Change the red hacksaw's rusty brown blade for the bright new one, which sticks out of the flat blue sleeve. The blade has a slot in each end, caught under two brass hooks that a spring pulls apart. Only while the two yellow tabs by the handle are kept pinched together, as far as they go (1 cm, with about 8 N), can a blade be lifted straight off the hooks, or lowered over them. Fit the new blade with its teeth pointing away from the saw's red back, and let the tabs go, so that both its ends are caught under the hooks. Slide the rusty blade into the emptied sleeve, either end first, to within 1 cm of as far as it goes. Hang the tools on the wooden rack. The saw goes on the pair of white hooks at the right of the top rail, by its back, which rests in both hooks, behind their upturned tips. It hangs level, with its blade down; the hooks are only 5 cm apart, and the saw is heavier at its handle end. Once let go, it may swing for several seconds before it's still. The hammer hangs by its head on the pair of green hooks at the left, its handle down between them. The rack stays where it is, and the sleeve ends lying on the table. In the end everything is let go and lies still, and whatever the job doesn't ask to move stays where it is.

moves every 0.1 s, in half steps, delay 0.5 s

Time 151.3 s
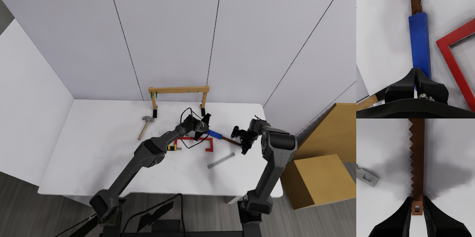C557 R592751359499600501545500589017 L543748386543585531454550427000

R419498544 L493524491496500505500
R419498544501498498490 L493524491494500504500
R419498544 L493524491494500504500
R431498535 L493522491494500504500
R442498529 L493524491494500504500
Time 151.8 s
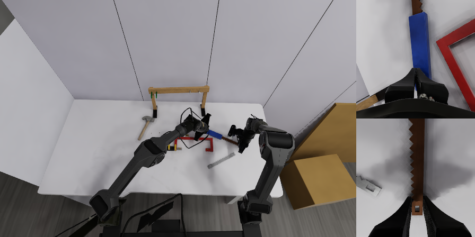C557 R586752362499600500545500589017 L543748386544585531454551427000

R468500517 L493522491496500505500
R488500508 L491524490496500505500
L491524490494500504500
L494524489494500504500
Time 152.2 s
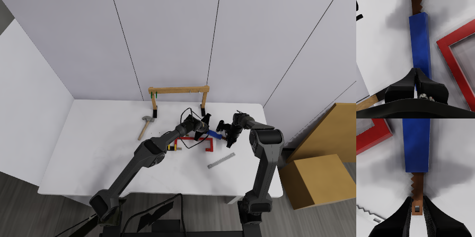C557 R571751370499600501544500590017 L543748386544584531454551427000

L491524490493500506500
L491524490493500506500
L493522491494500504500
L493522491496500505500
